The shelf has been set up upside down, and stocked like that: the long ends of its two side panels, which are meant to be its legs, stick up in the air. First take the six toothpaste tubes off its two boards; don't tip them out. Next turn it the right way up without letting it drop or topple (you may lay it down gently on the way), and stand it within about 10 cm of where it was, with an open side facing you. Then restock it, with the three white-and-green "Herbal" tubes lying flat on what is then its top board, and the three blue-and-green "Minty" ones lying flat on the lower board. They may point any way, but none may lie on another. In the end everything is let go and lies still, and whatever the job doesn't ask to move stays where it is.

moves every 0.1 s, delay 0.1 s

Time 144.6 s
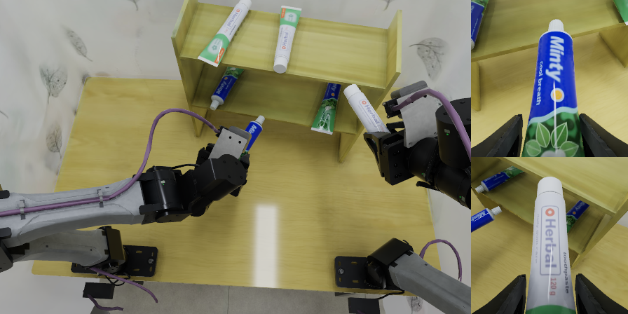C566 R557629313471564571592498539036 L499670324540555574588501452041

R491492505503498504500 L501495500
R491492505503498504500 L501495500
R491491508503499504500 L503495504
R491490511503500504500 L505494507
R490488520503504504500 L511494517
R490487527504507505500 L517496525
R490488537504512505500 L521499532
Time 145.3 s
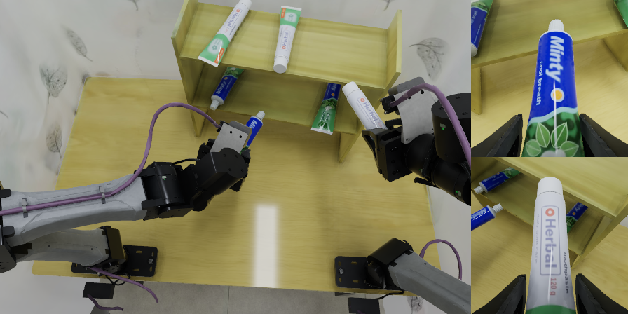C566 R556629316473565571593498537036 L500670328539554574588501453041

R490489543505515505500 L523501534
R491489547505517505500 L525500534501502497500
R492488548506518505500 L527498534502503497500
R492488548507519506500 L528497534502503496500
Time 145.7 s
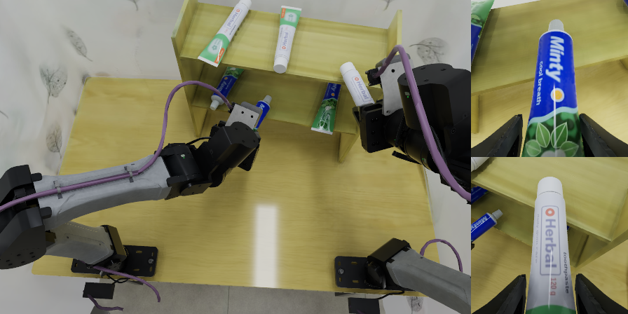C566 R554630327484567573597497524036 L505672339537556575589502455041

R494486546508519506500 L528497535502503496500
R495486546508520506500 L527497536502503496500
R495487547507520505500 L526498536501503497500
R495489547507520505500 L526498535501503497500
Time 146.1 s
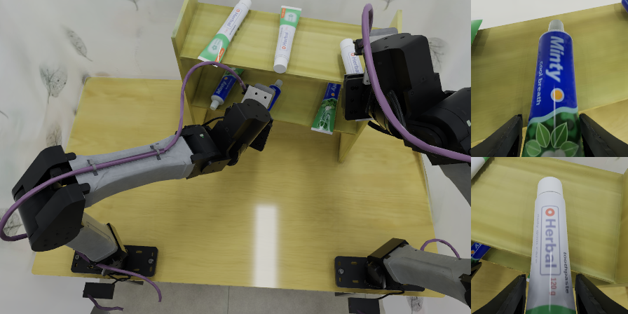C566 R552630340497566575600496507036 L512673352537555575589501455041

R496490546506520505500 L526499535501503497500
R498496542506518505500 L523503528501503497500
R500501538506517504500 L519508523501503498500
R503510530505513503500 L513510514501503498500
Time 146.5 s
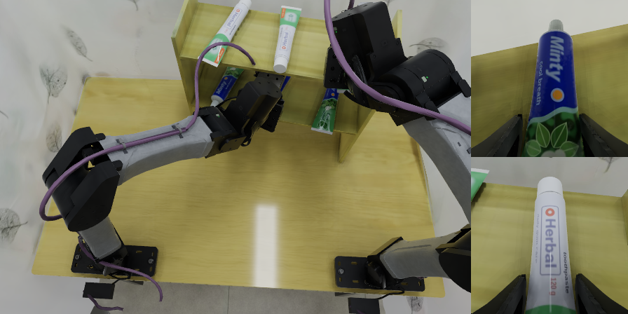C566 R550630353509565576599497490036 L518675363538554575589501454041

R503513526505510503500 L511510509501503498500
R502512520506506504500 L509504505501502497500
R501514516504504503500 L507500503501502497500
R500509512504502502500 L506500501501502498525
